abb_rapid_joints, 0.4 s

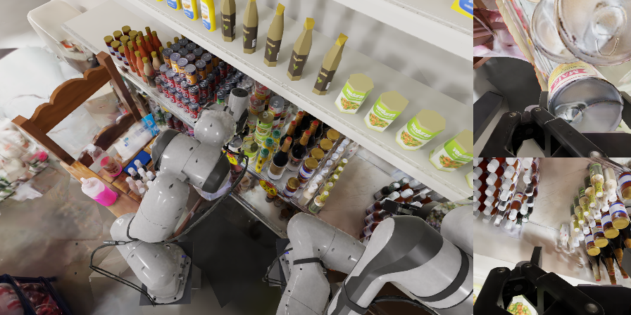R joints -33 -90 -15 -138 -11 76 -22, 39 -431 664, 42 -21 -88, 37 93 -5, 89. L joints -48 37 22 -103 -16 131 138, 555 -12 181, -7 6 -100, 37 -93 -8, 77. Camera -127 13 1275, 48 -3 -88, -4 -100 1
T_ROB_R: MoveAbsJ [-33.0,-89.9,-14.5,-137.6,-10.5,76.4,-21.6], vmax, fine, tool0;
T_ROB_R: g_MoveTo 88.8;
T_ROB_L: MoveAbsJ [-48.0,36.8,21.9,-103.2,-15.6,131.4,138.3], vmax, fine, tool0;
T_ROB_L: g_MoveTo 76.7;

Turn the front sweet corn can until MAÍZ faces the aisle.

T_ROB_L: MoveAbsJ [-49.6,34.8,23.4,-104.6,-15.9,130.8,130.0], vmax, fine, tool0;
T_ROB_L: g_MoveTo 36.7;
